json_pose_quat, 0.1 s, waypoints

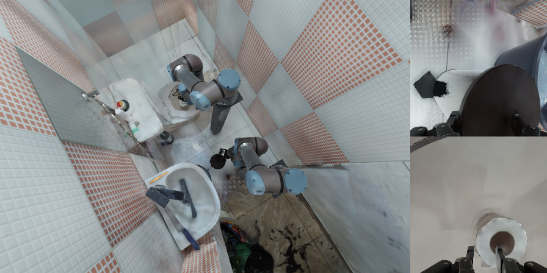R 151 -649 387, 0 0 -100, 87 -50 0, 30. L 143 32 283, 50 4 -87, 86 5 50, 70. Camera 332 32 2267, -8 -14 -99, -86 51 0
{"right": {"position": [0.151, -0.649, 0.387], "rotation": [0.000, -0.866, -0.500, 0.000], "gripper": 0.030}, "left": {"position": [0.143, 0.032, 0.283], "rotation": [0.175, 0.664, 0.701, 0.191], "gripper": 0.070}}

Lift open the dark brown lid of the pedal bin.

{"right": {"position": [0.150, -0.649, 0.386], "rotation": [-0.001, -0.866, -0.500, 0.000]}, "left": {"position": [0.145, 0.030, 0.305], "rotation": [0.176, 0.664, 0.702, 0.190]}}
